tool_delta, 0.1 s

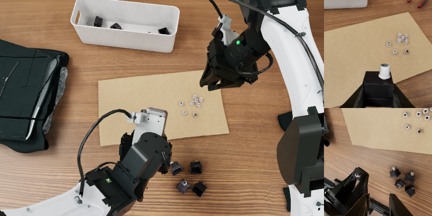R 82 711 384, -54 83 -15, 84 54 -6, 22. L -28 794 309, 23 58 78, 97 -5 -25, 25. Camera 910, -2 91 42, 100 2 0

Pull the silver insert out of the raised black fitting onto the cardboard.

R503480510500500500501 L509476503507517526475
